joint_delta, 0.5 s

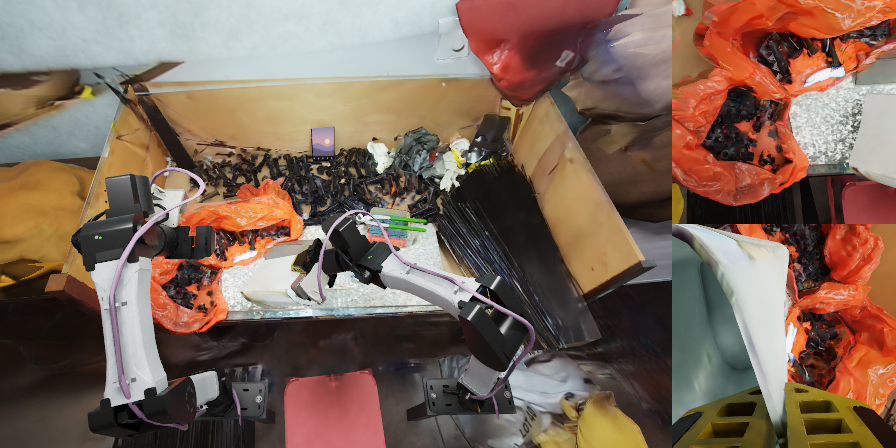R joints 47 102 72 -10 -30 -92, 268 116 164, 8 82 -56, 41 49 77, 3. L joints 12 76 98 -84 5 12, 269 338 309, 46 1 -89, -1 -100 -2, 94. Camera -88 29 972, 51 -1 -86, -2 -100 0

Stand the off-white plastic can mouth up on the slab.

R435383531297550468497
